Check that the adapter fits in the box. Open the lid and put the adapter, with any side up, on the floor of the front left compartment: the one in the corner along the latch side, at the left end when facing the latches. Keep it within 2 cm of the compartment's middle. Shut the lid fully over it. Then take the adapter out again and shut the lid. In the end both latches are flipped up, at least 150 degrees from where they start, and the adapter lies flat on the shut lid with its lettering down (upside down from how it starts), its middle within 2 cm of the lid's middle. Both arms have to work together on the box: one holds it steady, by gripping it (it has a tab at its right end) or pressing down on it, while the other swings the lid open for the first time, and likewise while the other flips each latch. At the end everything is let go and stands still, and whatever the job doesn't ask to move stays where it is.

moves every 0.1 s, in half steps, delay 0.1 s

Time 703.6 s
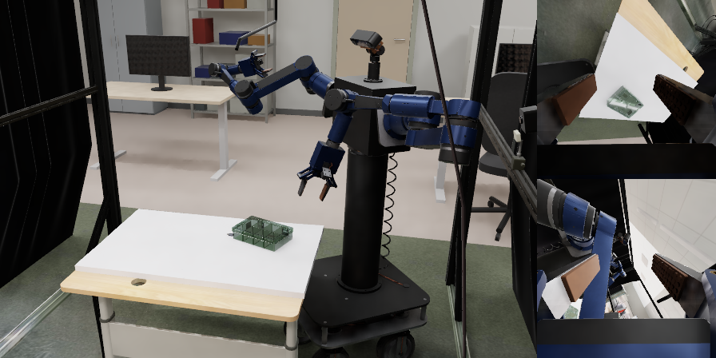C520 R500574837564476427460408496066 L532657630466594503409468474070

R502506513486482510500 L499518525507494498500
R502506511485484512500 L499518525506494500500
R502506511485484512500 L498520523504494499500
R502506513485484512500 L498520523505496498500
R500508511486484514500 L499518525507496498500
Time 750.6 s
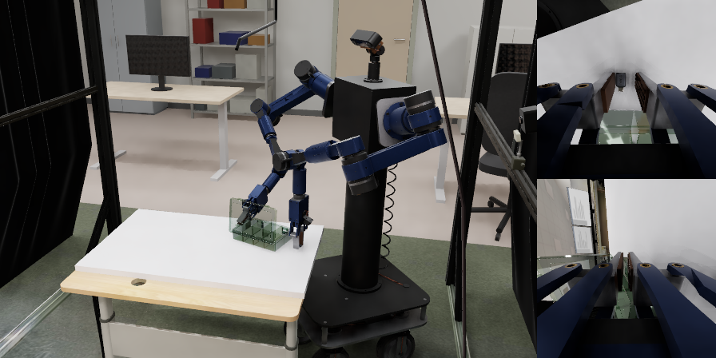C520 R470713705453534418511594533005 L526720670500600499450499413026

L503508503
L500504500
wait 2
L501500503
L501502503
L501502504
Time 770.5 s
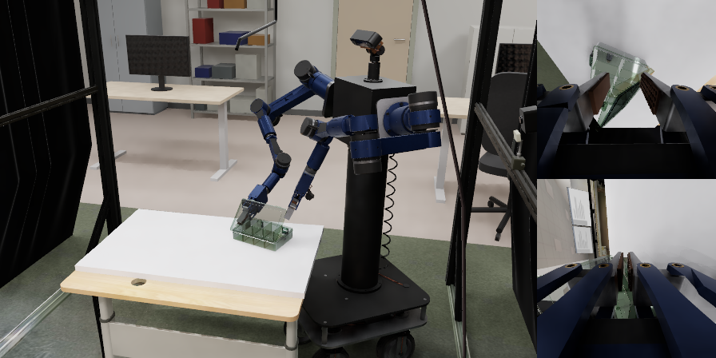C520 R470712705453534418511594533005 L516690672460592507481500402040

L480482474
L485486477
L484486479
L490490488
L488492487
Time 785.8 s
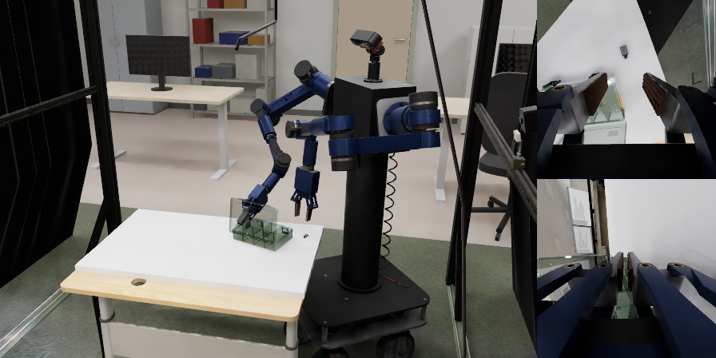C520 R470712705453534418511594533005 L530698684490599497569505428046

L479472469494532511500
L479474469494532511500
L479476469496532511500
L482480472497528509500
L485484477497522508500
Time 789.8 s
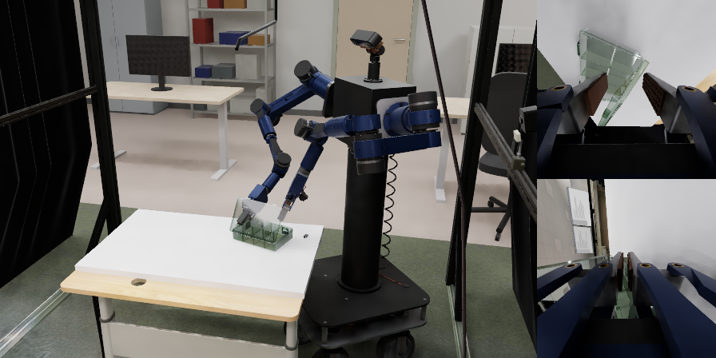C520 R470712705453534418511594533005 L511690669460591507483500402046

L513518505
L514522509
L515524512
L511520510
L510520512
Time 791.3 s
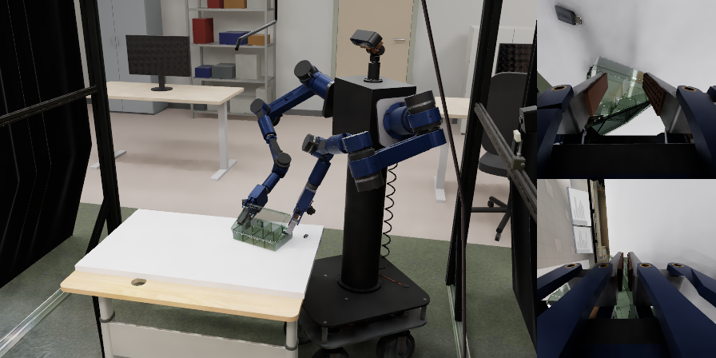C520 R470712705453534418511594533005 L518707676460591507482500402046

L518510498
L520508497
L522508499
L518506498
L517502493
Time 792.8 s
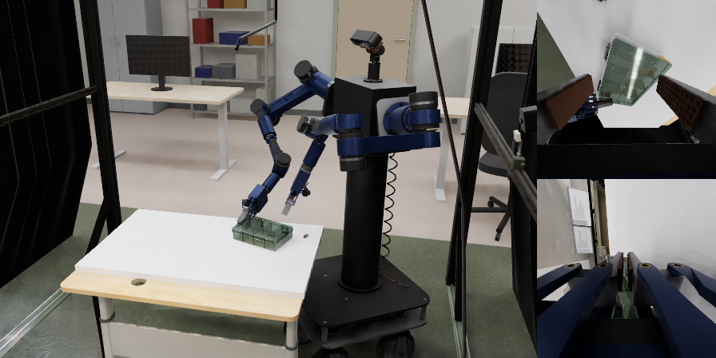C520 R470712705453534418511594533005 L514692684460591507482500402075

R500500500500500500520 L496504505498516499500
R500500500500500500520 L491510507494530498500
R505494510500500500517 L492512505494528498500
R508490520500500500505 L494510506496526499500
R505492521 L494508504498520499500
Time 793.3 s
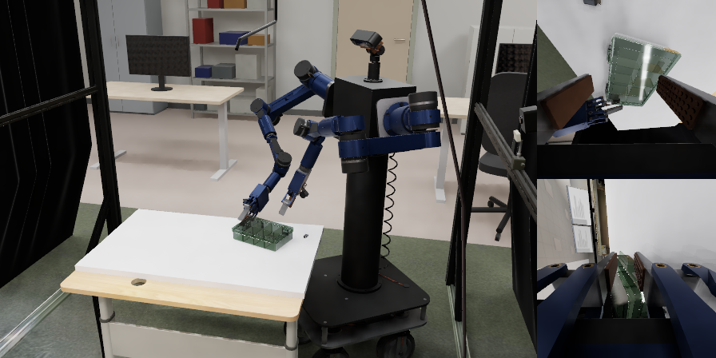C520 R472712706454534418511594533022 L513693686463592512463497407075

R506488519 L495506502498514499500
R505484521 L497504503498512499500
R506484524 L497504503498512499500
R506484524 L497504503498512499500
R506484524 L497504503499512497500
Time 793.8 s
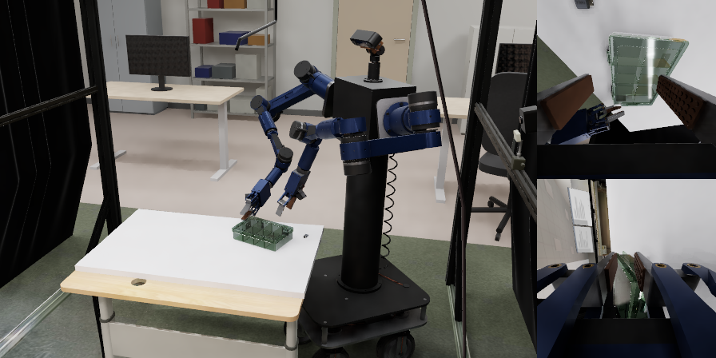C520 R474708711454534418512594533022 L512695687466593515450495414075

R504488518 L497504501499510497500
R506490519500500500520 L497504501498508499500
R511490523500500500520 L497504503498508499500
R512490526500500500514 L497502503498510499500
R511490523 L497502501498510499500
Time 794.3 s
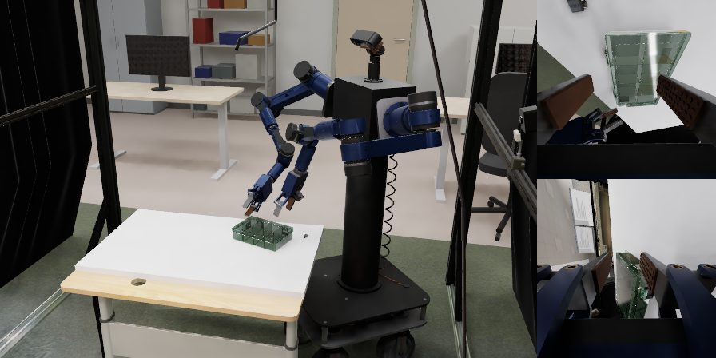C520 R476705717454534418511594533039 L511696687468593516442495418075

R511490523 L497504501498510499500
R513490524 L497504503498510499500
R511490523 L499504504500508500500
R506496513479516463500 L496506505498520499500
R501500504458532427500 L492510505494532498500
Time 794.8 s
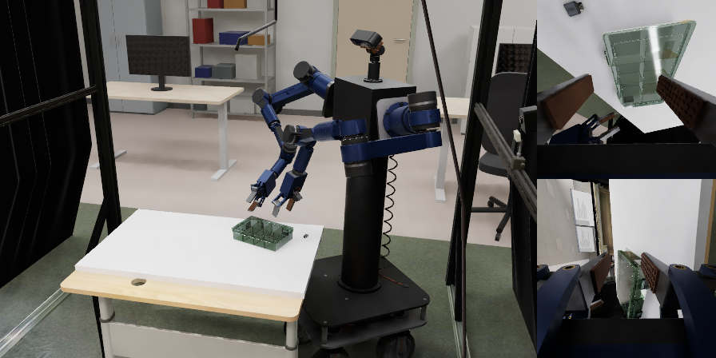C520 R479702722454534418518594529040 L510697688471594519433494426075

R500500500455536420500 L489512507494532498500
R500500500455534420500 L490512509495532496500
R498500499453534419500 L489512507495532496500
R499500502453534419500 L489512507496532499500
R500500500455534420500 L489512507496532499500
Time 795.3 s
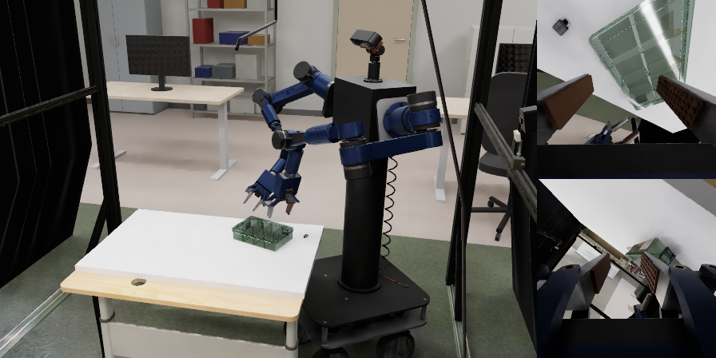C520 R479702723454534418581553476040 L507700689479595522413492451075

R500500500455536420500 L489512507495532496500
R500500500455536420500 L489512507495532496500
R500500500453534419500 L489510507494532498500
R500500500453534419500 L488510504494534498500
R497500501455534420500 L487512506494534498500
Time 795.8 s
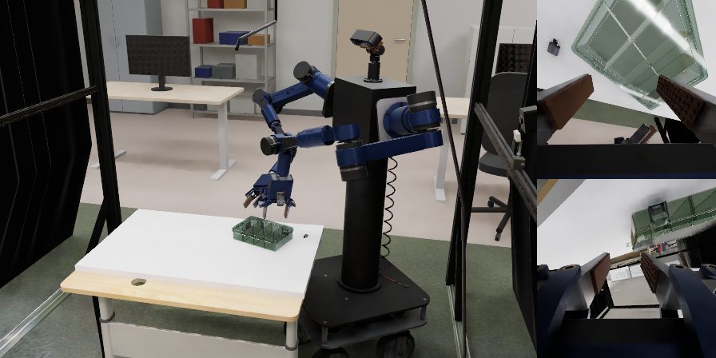C520 R479702723454534418575466443040 L504703691488597522402492481075

R497500501455534420500 L487512506494532498500
R500500500455534424500 L490510505495532496500
R500500500473520456500 L494506504499518497500
R500500500476518460500 L494504504498516499500
R500500500469524444500 L493506502496522499500
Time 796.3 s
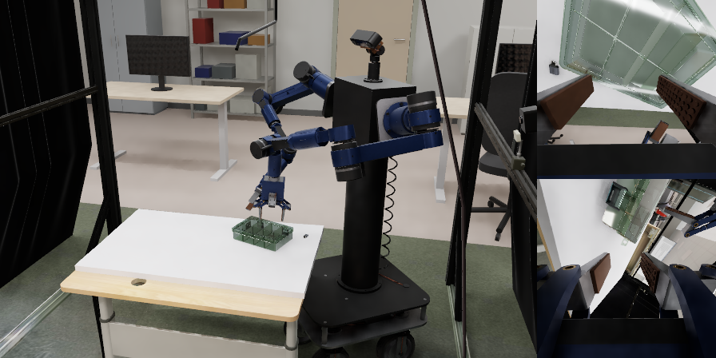C520 R479702723453534418520414453040 L502705692496598520400494508075

R500500500472520449500 L492506504496520499500
R499500502474520454500 L492506504496518499500
R499500502473520456500 L492506504498518499500
R500500500474518459500 L492506504498518499500
R500500500481516463500 L495506502499516497500
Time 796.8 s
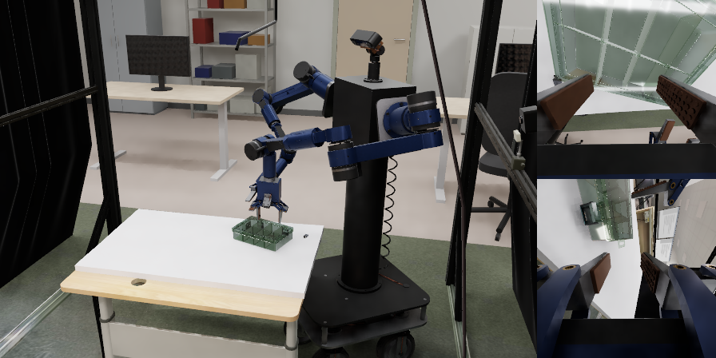C520 R479702723453534418470407479040 L500707692501598518404496527075

R500500500482514468500 L495504502499514497500
R500500500481514470500 L495504502498512499500
R497502501485512471500 L497504503498512499500
R500500500486510474500 L497502501498510499500
R500498500485510476500 L496502501498508499500
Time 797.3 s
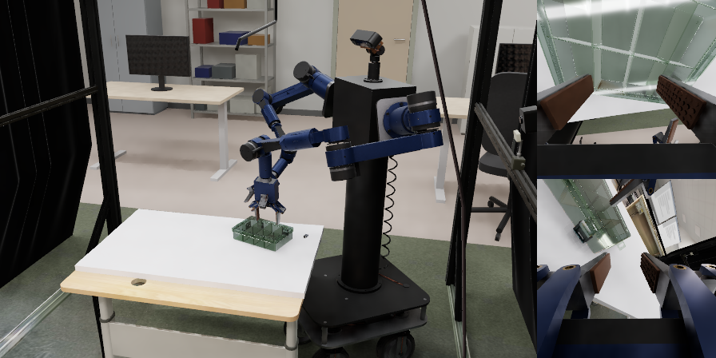C520 R480703723453535419441419499040 L498708692504599516408498538075

R500500500487510478500 L496502501498510499500
R500500500492506487500 L497502501498506499500
R500500500490506486500 L499502502498506499500
R497500501489510479500 L497502503500510500500
R500502500489510477500 L495502502500510500500
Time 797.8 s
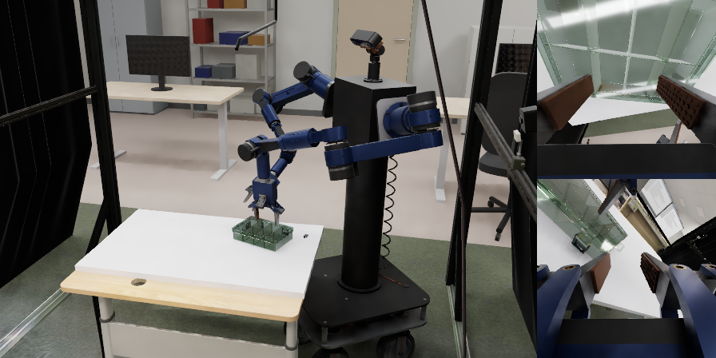C520 R479702723453534418428432512040 L498708692506599514411499545075

R500500500487510478500 L497504501498508499500
R500498500487510478500 L497504501498508499500
R500500500487510478500 L497502501498510499500
R498500499487510478500 L496502501498510499500
R500500500491506484500 L497502503500506500500
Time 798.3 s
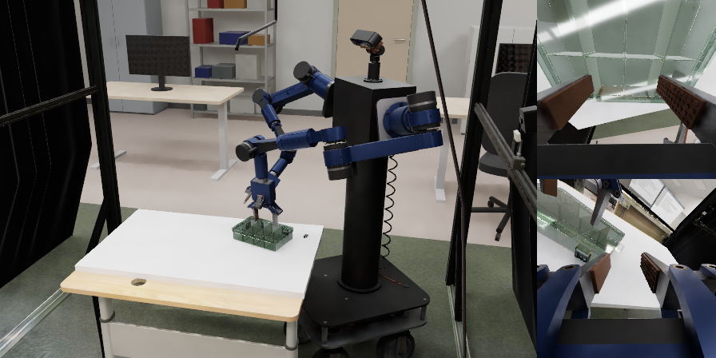C520 R479702723453534419417451527040 L497709692507599512415500553075

R499500502475518457500
R499500502458532427500
R500500500475518457500
R500500500495504492500
hold
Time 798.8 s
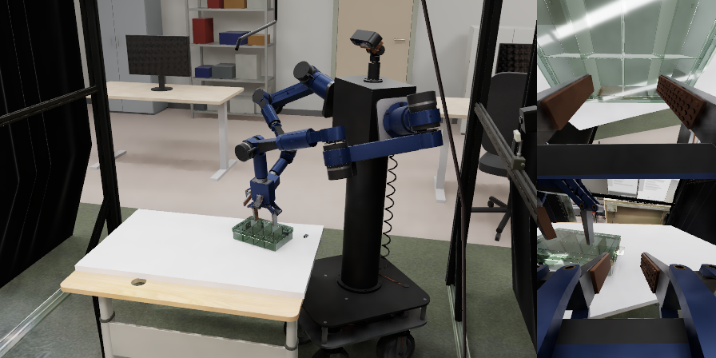C520 R479702723453534419412491547040 L497709693508599512416500555075

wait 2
L501502498
L503504499
L503504499
hold
L501502498
L501504498
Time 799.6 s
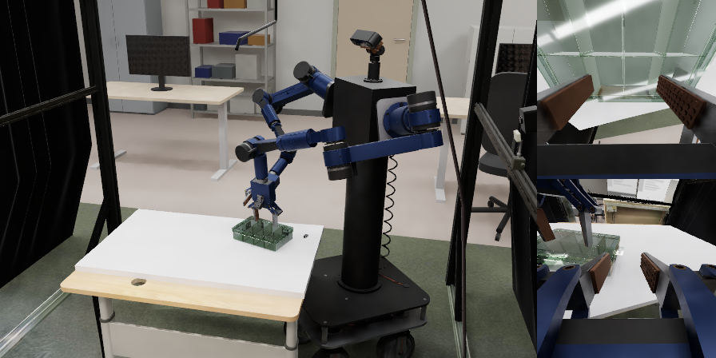C520 R479702723453534419412491547040 L497710693508599512416500555075

L501506498
L503504499
L503502499
L503504499
L501504498
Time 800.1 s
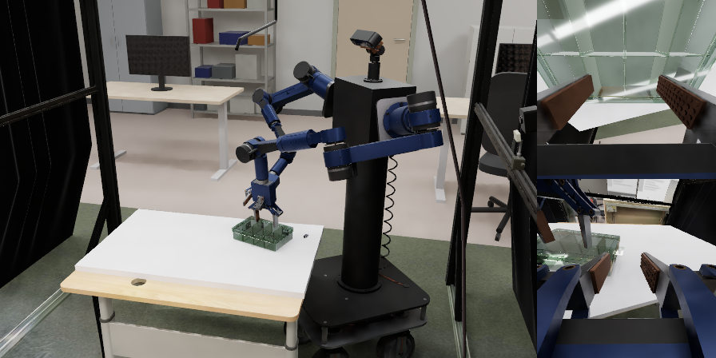C520 R479702723453534419412491547040 L498711693508599512417500555075

L501504498
L503504499
L500500500
L500500500
hold
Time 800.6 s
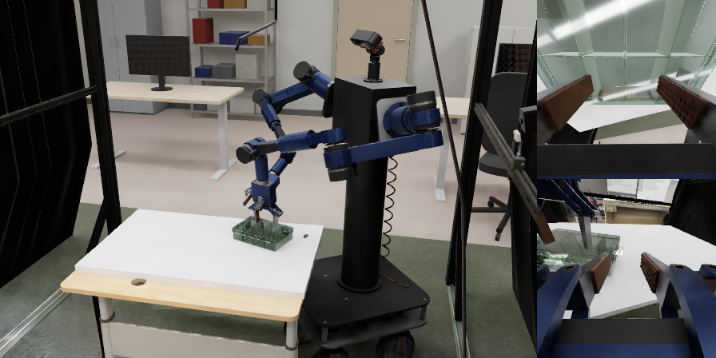C520 R479702723453534419412491547040 L498711693508599512416500555076

hold
L501502498
hold
L503504499
L503504499
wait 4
R505512493
R518538481492504499500
R541560468484508498500
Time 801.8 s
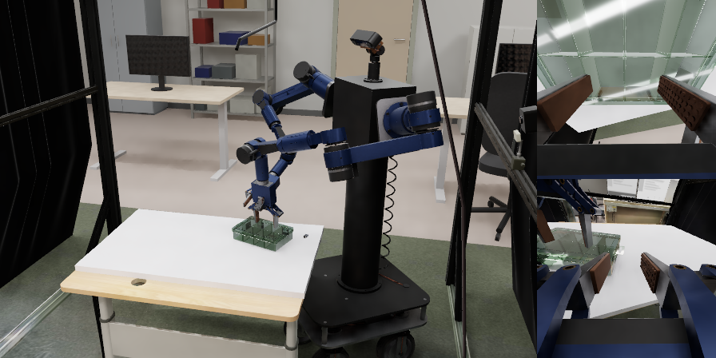C520 R480704722452533419413491548040 L498711693507599513416499555077

R568566459481510500500
R578554460482510498500
R563532472486506497500
R530512487
R508504496
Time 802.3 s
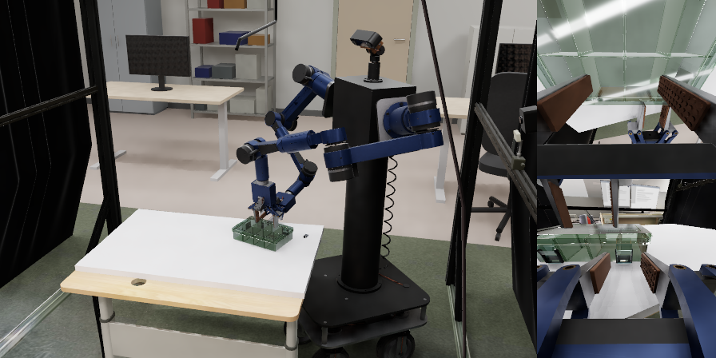C520 R494716714447522418416500555040 L498711693507599513416499555077

hold
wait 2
R495502492
R485504477
R482502472
R491500484
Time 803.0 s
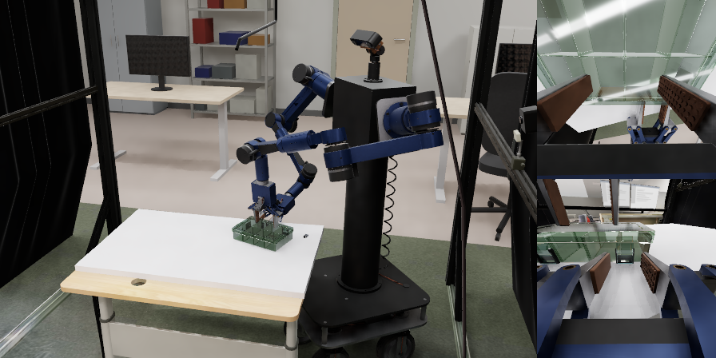C520 R492717711446522419416499555040 L498711693507599513416499555077

R499498496
R500500500
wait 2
R500502500501498498500
R499502497
R496504499
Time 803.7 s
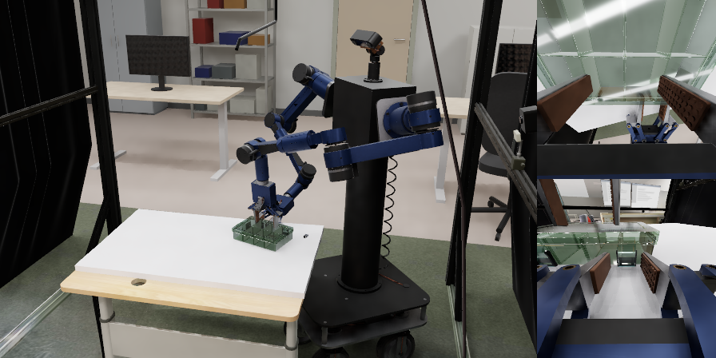C520 R491717710447522418416500554040 L498711693507599513416499555077

R499504497
hold
R499500496
R498500495
R498500495
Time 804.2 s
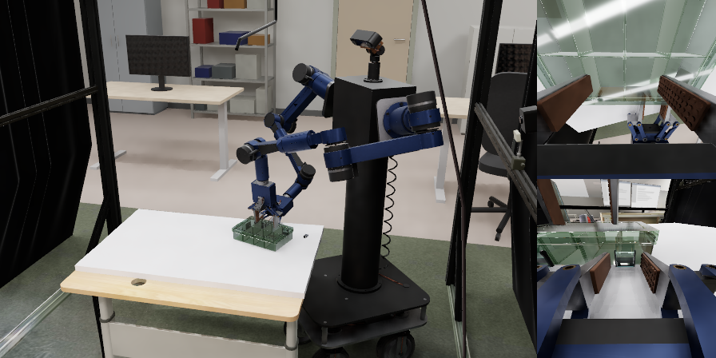C520 R491718709447522418416500554040 L498711693507599513416499555077

R499500496
R497500497
R497500497
R500500500
R500500500
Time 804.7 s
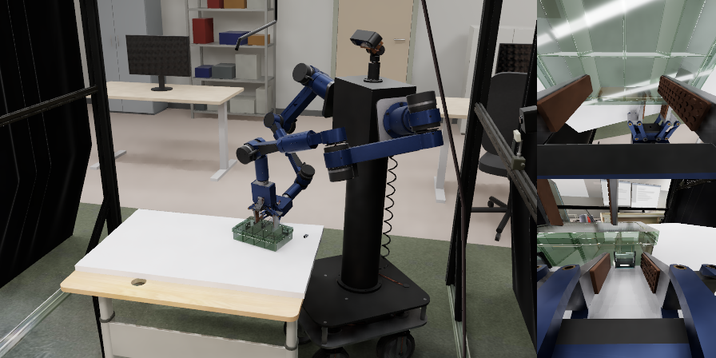C520 R490718708447522418416500554040 L497711693507599512416499554078

hold
hold
R503502503
R505502504
R504500501499500502484
R500500500499500502484
R499502502500500500488
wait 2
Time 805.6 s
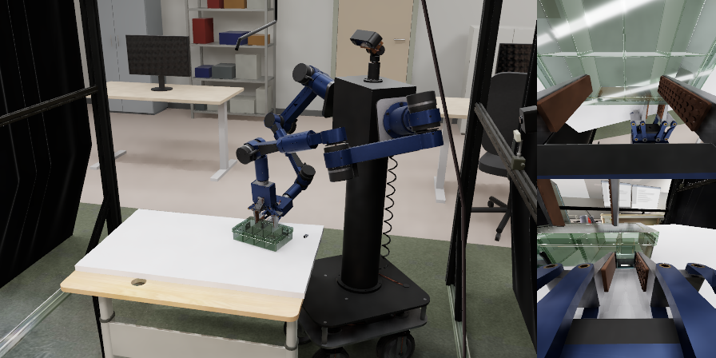C520 R490717709447521418416499554026 L497711692507599512416499554078

hold
R502498501505500498500
R503498503509500493500
R502498505512500491500
R502496505514500490500
R502496505519500488500
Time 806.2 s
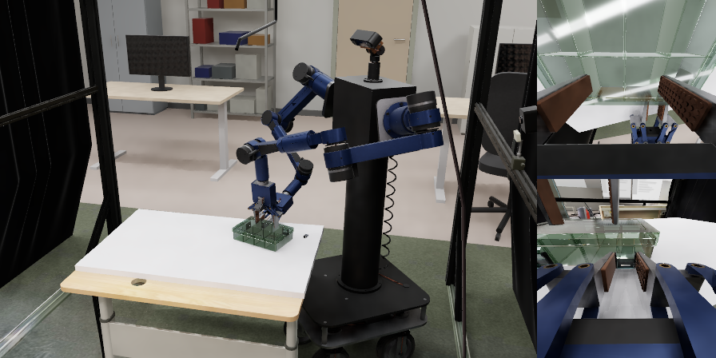C520 R491717709448530420416500554026 L498711693508599512416500554078

R502496507524500485500
R501492504525500484500
R497490503525500484500
R497494501513500492511
R496496499503500499511
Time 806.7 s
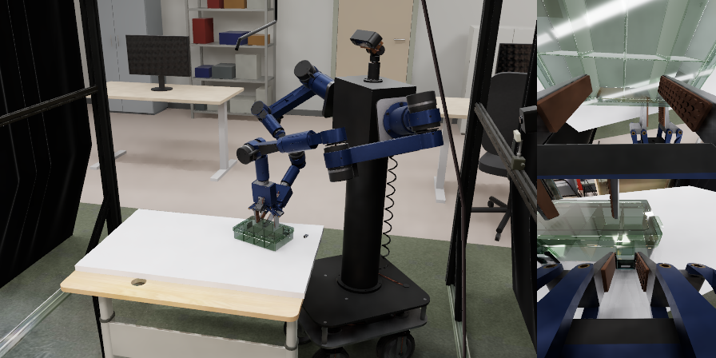C520 R492717710454553429416501554027 L498711693508599513416500554078

R500500500500500500508
hold
hold
hold
hold
R495502496488500509500
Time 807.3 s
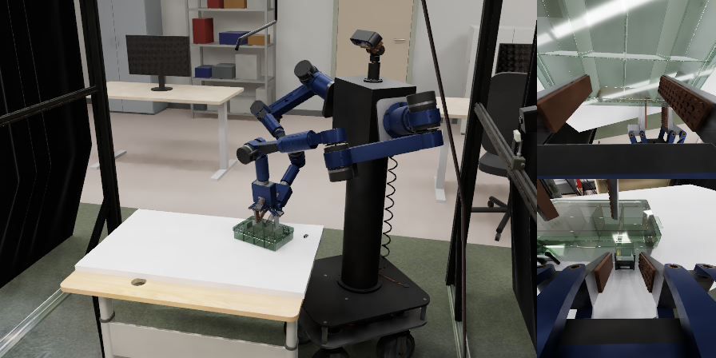C520 R492716711455554429416500554035 L498711693508599513416500554078

R495504492474500518500
R498512495470500519500
R499514496470500519500
R501510498485500512489
R506508500499500504489
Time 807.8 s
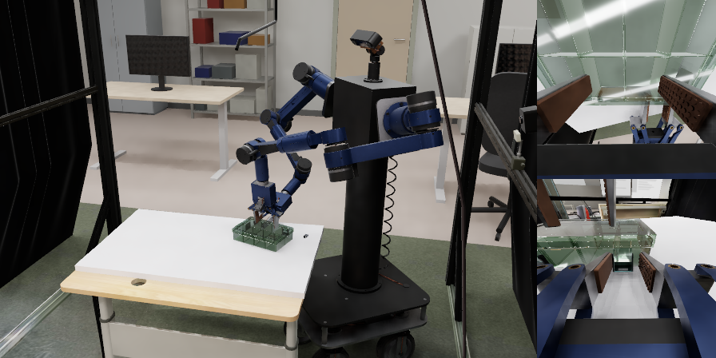C520 R490718709448529420416500554034 L498711692508599512416500554078

R503500499500500500491
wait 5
R499498502
R501494504503500497500
R502494505506500496500
R502492505506500496500
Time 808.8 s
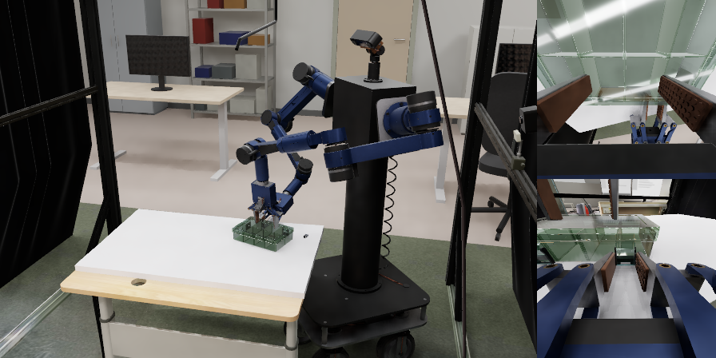C520 R491718710448532420416500554026 L498711692508599512416500554078

R504490506508500495500
R504488506508500495500
R501486504508500495500
R501486504511500493500
R499484502511500493500
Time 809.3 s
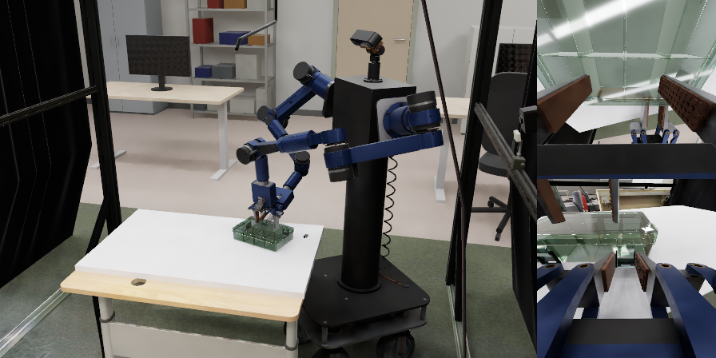C520 R493716711450541423416500554026 L498711693508599512416500554078

R498482499508500495500
R496484499509500493500
R497486497511500493500
R496486494510500495500
R495484492508500495500
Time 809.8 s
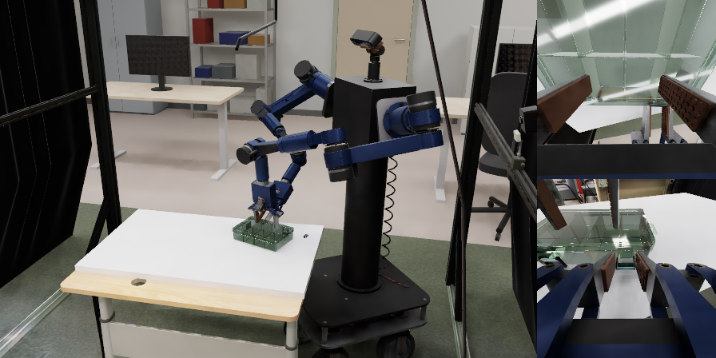C520 R492713711453552428416500554026 L498711692508599512416500554078

R496490494
R497494497
hold
hold
R500500500500500500507
R500498500500500500507
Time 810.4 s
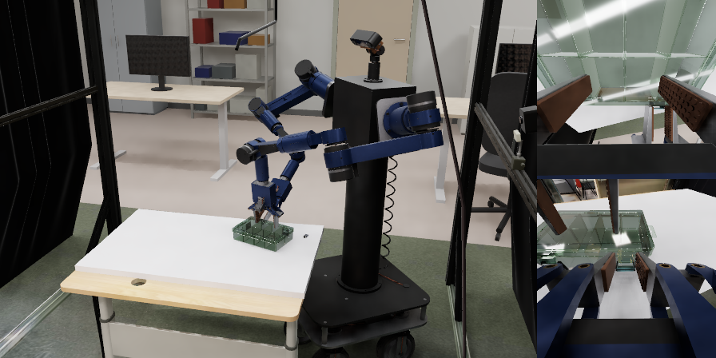C520 R492711710454554430416500554027 L498711692508599512416500554078

R500500500500500500506
hold
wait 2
R505506510
R510510519
R513514522
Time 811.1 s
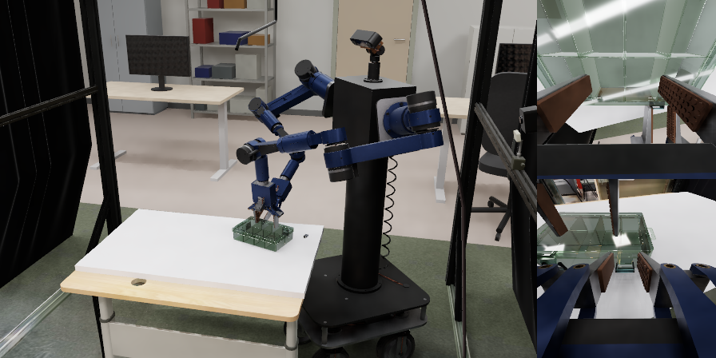C520 R492711711454553429416499554031 L498711692508599512416500554078

R515516523
R515516523
R513516522
R509520516500500500478
R505524510500500500478
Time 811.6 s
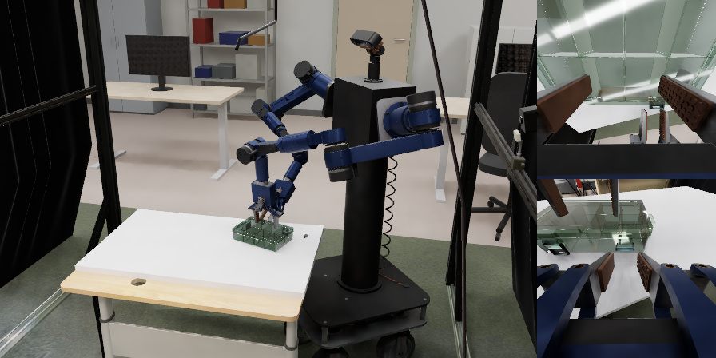C520 R495715716454554429416499554028 L498711692508599512416500554078

R502514505501500498484
R502504501
R493502489
R486502480
R490500486
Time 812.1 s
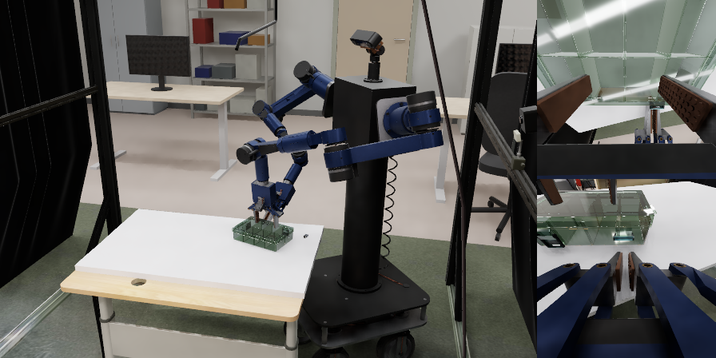C520 R495718717454554429416500554007 L498711692508599512416500554078

R495490492
R495480492
R492478487
R490480486
R491486488
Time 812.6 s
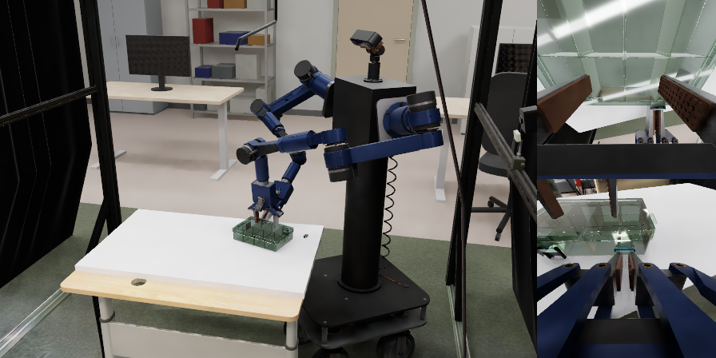C520 R493715713455555429416501554007 L498711692508599512416500554078

R493490489
R498496495
R500496500
R511486517500500500535
R523474532500500500535
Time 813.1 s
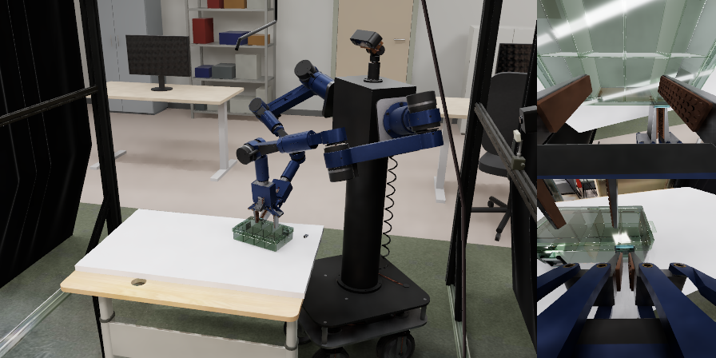C520 R493712712455554429416500554012 L498711692508599512416500554078

R543448528497496497525
R563428519492490493507
R540456508493494495500
R507490505
hold
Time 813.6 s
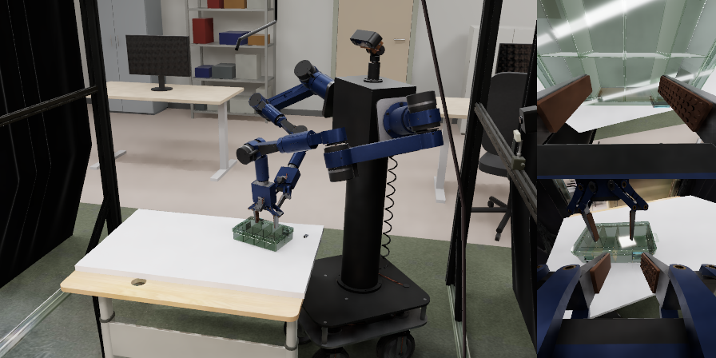C520 R503700717459553425414505550040 L498711692508599512416500554078

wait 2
R499504496
R497512486497500503500
R496522477494502506500
R501530468490504509500
R509534463488504510500
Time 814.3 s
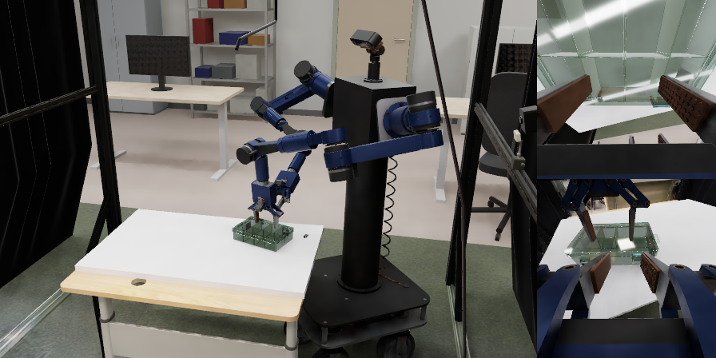C520 R501703714456548424414503551040 L498711692508599512416500554078

R521538459487504512500
R532536458485504512500
R544528461485502512500
R552520463485502512500
R555514467486502510500
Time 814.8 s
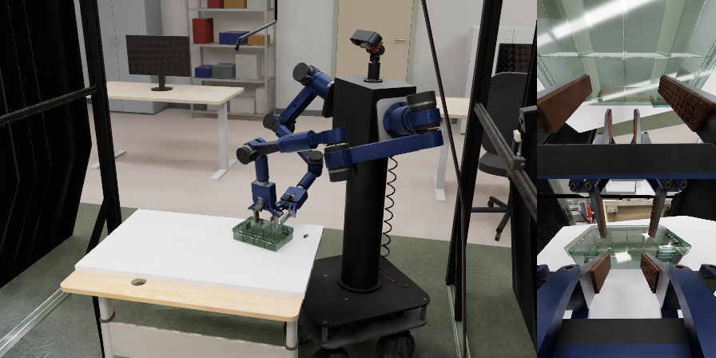C520 R507711703449532420416500554040 L498711692508599512416500554078

R554508473488500509500
R544504480492500505500
R527502489495500502500
R513500494
hold
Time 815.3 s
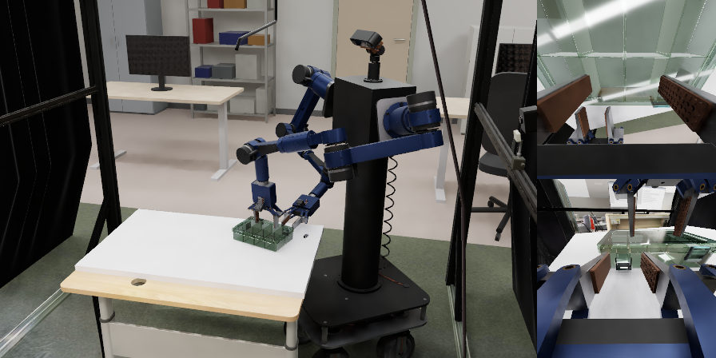C520 R517713698447522418416500554040 L498711692508599512416500554078

hold
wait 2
R500508500
R500522500
R500524500
R500512500
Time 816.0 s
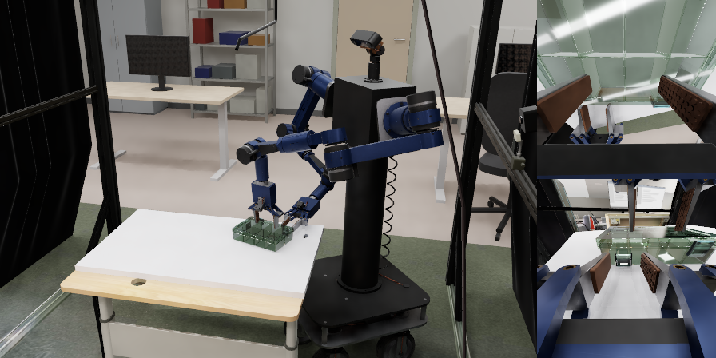C520 R517715698447522418416500555040 L498711692508599512416500554078

hold
hold
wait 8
R498502493
R491506478500496500500
R490506475
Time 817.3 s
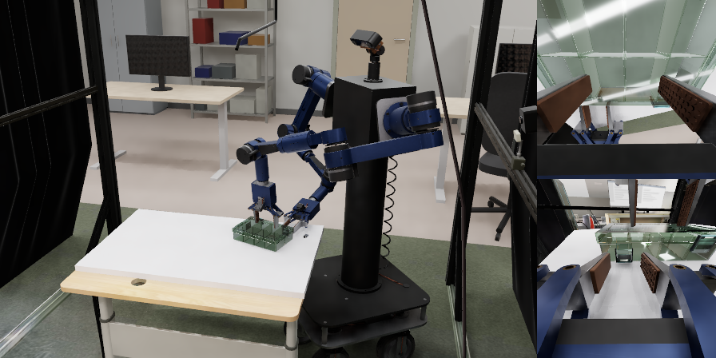C520 R517717697447522418416500554040 L498711692508599512416500554078

R494502487
hold
hold
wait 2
R498502499500498500500
R496504499
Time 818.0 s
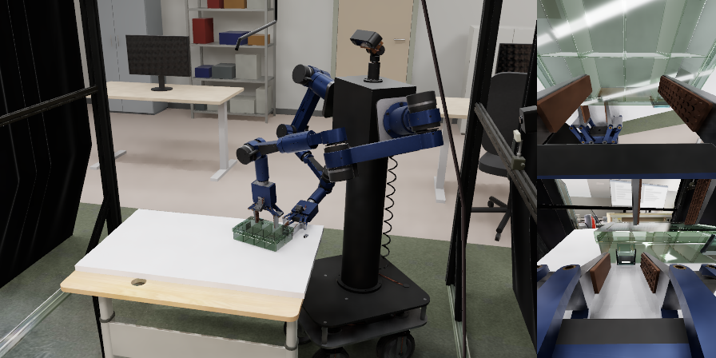C520 R516718694448522417415500553040 L498711692508599512416500554078

R497504497
R499504497
hold
R499500497
R497500497
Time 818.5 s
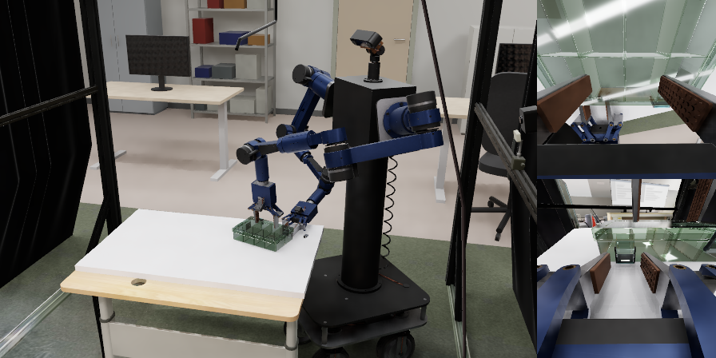C520 R516718694449522417415500553040 L498711692508599512416500554078

R497500497
R498500495
R498500495
R498500495
R497500497
